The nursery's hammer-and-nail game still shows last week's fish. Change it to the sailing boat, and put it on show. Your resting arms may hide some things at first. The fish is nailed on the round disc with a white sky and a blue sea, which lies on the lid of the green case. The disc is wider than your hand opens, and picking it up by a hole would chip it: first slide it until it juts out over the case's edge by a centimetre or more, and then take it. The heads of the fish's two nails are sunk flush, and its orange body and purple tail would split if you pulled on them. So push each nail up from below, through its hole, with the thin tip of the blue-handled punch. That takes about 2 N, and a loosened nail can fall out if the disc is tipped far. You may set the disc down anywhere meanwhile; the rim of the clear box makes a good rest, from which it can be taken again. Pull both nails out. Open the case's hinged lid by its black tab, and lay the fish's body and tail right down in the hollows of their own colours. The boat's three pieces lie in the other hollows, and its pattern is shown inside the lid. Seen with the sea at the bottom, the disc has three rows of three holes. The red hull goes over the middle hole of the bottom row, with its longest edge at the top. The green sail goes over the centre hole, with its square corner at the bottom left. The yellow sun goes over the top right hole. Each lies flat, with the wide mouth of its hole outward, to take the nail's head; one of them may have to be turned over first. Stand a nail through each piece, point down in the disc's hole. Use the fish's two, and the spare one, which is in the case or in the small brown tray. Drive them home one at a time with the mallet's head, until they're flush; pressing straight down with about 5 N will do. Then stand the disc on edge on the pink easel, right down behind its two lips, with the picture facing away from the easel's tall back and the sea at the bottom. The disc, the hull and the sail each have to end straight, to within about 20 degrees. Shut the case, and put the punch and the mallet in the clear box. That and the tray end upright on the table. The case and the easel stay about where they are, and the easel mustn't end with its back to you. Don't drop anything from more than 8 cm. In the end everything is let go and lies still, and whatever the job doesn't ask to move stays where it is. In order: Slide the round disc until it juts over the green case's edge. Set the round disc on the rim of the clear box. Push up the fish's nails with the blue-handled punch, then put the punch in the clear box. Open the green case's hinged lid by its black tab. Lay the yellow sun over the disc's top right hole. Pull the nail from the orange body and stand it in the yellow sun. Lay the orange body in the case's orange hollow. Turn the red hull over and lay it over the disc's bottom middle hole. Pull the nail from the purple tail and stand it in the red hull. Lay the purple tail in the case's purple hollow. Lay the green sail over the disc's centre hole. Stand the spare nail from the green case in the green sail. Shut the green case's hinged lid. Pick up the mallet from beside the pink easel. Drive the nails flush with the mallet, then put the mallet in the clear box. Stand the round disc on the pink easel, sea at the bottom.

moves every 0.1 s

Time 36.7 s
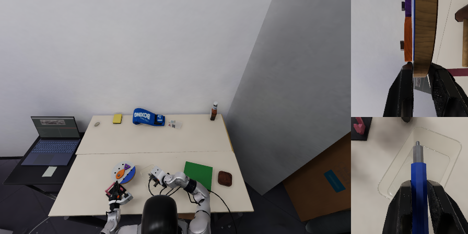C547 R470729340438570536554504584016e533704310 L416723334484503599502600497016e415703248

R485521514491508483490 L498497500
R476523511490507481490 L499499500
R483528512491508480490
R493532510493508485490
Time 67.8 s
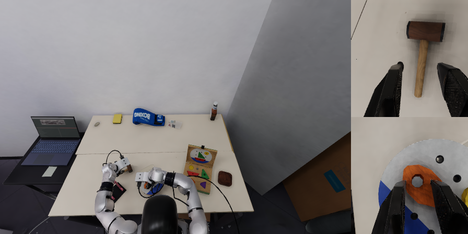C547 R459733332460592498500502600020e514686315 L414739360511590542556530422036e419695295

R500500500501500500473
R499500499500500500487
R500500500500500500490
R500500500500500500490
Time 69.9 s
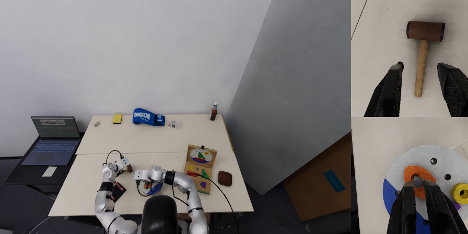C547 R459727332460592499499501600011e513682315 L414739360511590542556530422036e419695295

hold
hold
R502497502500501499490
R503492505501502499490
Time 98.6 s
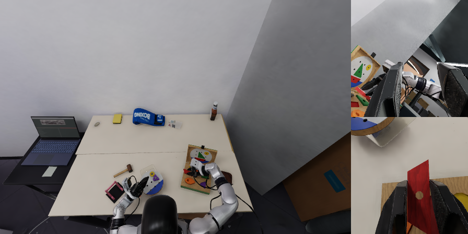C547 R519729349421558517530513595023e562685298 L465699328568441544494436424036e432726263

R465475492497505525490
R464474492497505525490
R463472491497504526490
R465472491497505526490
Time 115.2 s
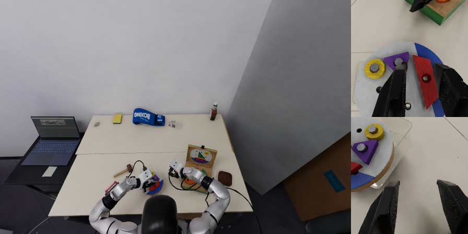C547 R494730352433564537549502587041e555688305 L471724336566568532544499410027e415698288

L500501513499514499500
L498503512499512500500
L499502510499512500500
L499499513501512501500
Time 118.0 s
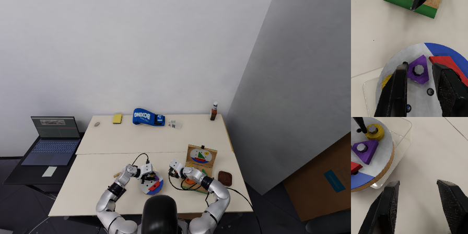C547 R494730352433564537549502587041e555688305 L471728343573567510516497401025e419697296

L500509498
L500511499
L500509499
L500509499
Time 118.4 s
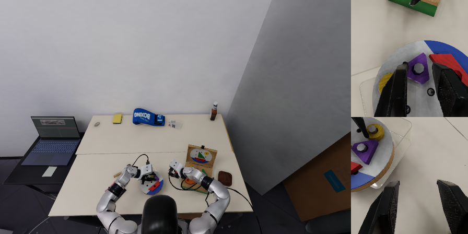C547 R494730352433564537549502587041e555688305 L471730343574567510516497401025e420698296

L500509499
L500508500500500501500
L500506500
L500505499
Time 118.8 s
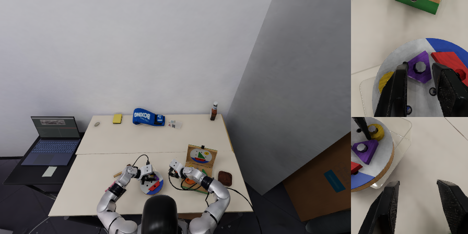C547 R494730352433564537549502587041e555688305 L471731343573567510516498401025e420698295

L500504499
L501504499
L500503499
hold
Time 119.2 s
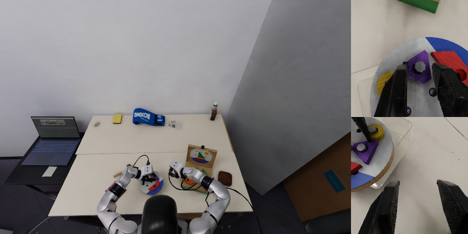C547 R494730352433564537549502587041e555688305 L471732343573568509516497401025e420699295

hold
hold
hold
L500500500501501500475
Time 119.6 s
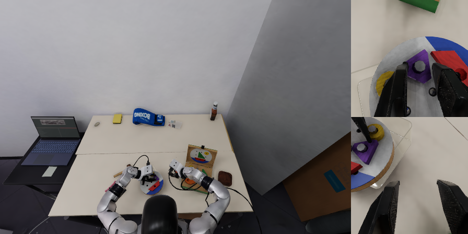C547 R494730352433564537549502587041e555688305 L471733343573568510515497401019e420699295

L500500500501501500475
L500500500500500500488
L500501499499500500494
hold
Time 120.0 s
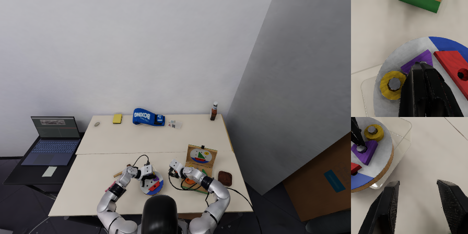C547 R494730352433564537549502587041e555688305 L471732343573567511516499401000e420699295

hold
hold
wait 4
L500500500500500500514
L500500500500500500506
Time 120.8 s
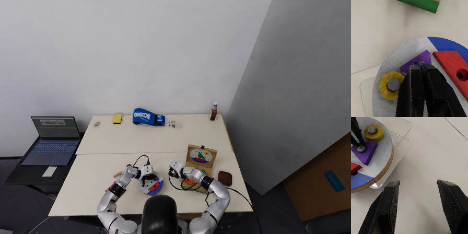C547 R494730352433564537549502587041e555688305 L471732343573567510515498401005e420699295

hold
hold
hold
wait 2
L500499500500500500507
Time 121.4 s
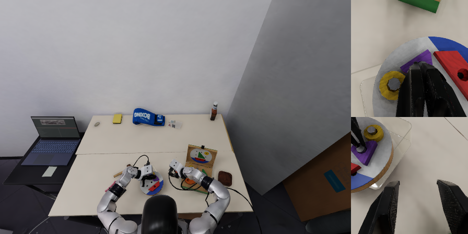C547 R494730352433564537549502587041e555688305 L471733343573567510515498401004e420699295

L500499500500500500507
L500497502501500500513
L499495503502500500510
L499491502503500500510
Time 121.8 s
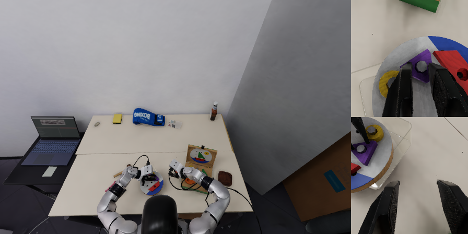C547 R494730352433564537549502587041e555688305 L471733343573568510515498401018e420699295

L500488502502500500506
L501484502
L502482502
L501486500
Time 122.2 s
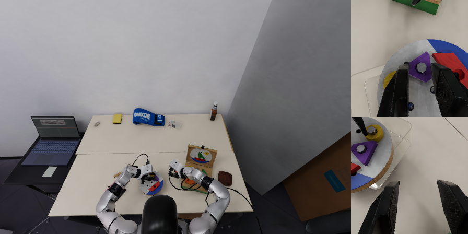C547 R494730352433564537549502587041e555688305 L471729343572568511515499401022e419697296

L501490500500500499500
L501494500
L501495501
L501495501
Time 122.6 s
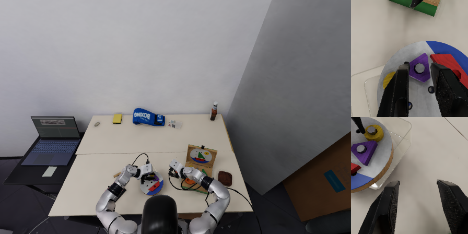C547 R494730352433564537549502587041e555688305 L471728343572568510516498401022e419697296

L501495501
L501496501
L500497501
hold
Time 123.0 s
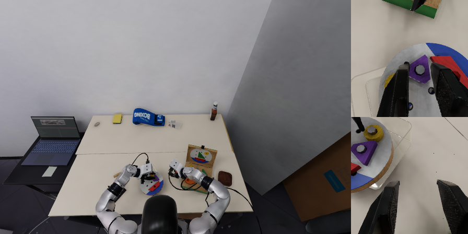C547 R494730352433564537549502587041e555688305 L471727343573568511515499401022e419696296

hold
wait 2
R494497498500499499500 L493497504501498502500
R488494497500498499500 L486494507501496503500
R477492491498496495493 L473494511501493507500
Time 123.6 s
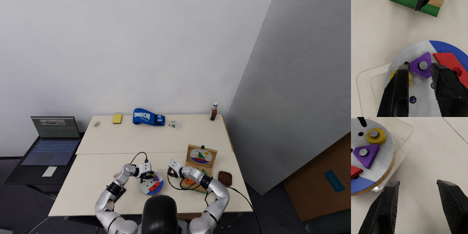C547 R491728352433565536548500588040e553688306 L468725344571569513518500402022e418695295

R469492485496494493493 L464497513501490510505
R477496487496495494495 L471499510501492508500
R479501487495496494494 L470504510501492509506
R475501487496496493495 L467506512501491510500
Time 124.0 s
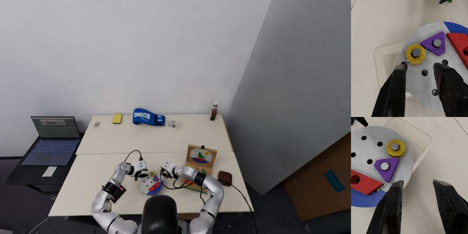C547 R481726348435570530541500591032e547685311 L458724348563575520527503404029e417692294

R471500485496495492500 L462507514502490511500
R478506487496496493500 L461511514501490512500
R483511489495498493500 L460515515502489512500
R487511491496498495500 L466514513501491511500
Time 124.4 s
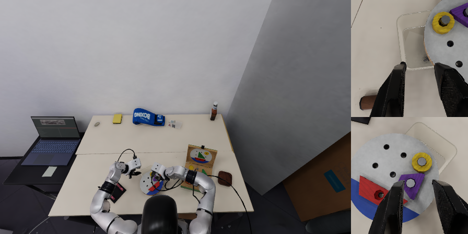C547 R472727343439576523535501593031e538684314 L446727352551581528537508408030e416690294

R493507495498499497500 L465515512501491511506
R498504499 L461517513501489512506
R498503500 L463516512502490512500
R499502500 L462516512502490513500
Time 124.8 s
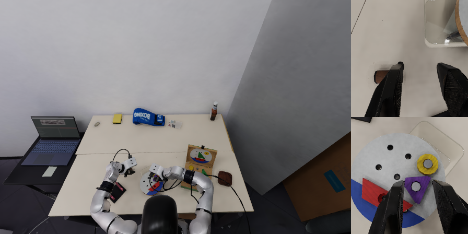C547 R471728343440577522535501594031e536685315 L434731356538586534546515413035e416690294

L462516512502490513500
L463516511501490512500
L475512507501493509500
L478510505500495508500
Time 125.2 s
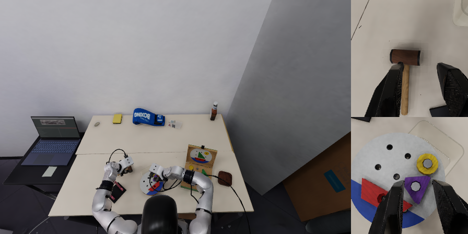C547 R471728343440577522535501594031e536685315 L425735359525589539553521418035e417691295

L480509504500495507500
L479510504500495507500
L481509503500496507500
L484508503500497506500
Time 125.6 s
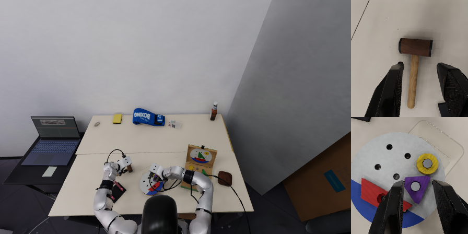C547 R471728343440577522535501594031e536684315 L419737361518589541556525421035e418692296

L487506502500497506500
L488506501500498505500
L488505501500498505500
L488505501500498505500
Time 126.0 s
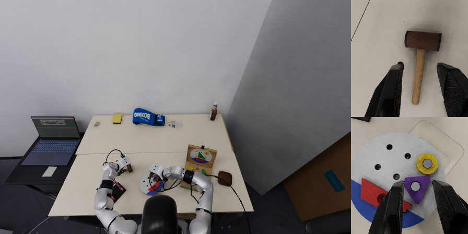C547 R471728343440577522535501594031e536684315 L416738362514590542557527423035e419692297

L489505501500498505500
L491504500500498504500
L494503499500499503500
L496503499
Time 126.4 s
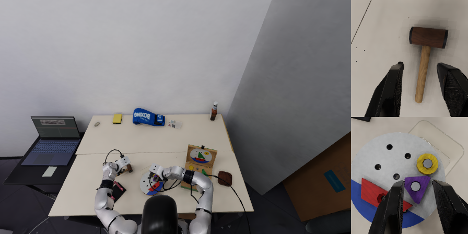C547 R471728343440577522535501594031e536684315 L415739362512589543558529424035e419692297

L496503498
L496504498
L496503498
L496503498
L497503498
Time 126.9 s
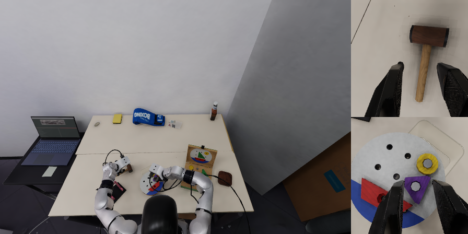C547 R471728343440577522535501594031e536684315 L414739362511590543558529424035e419692297

L498502499
hold
hold
hold
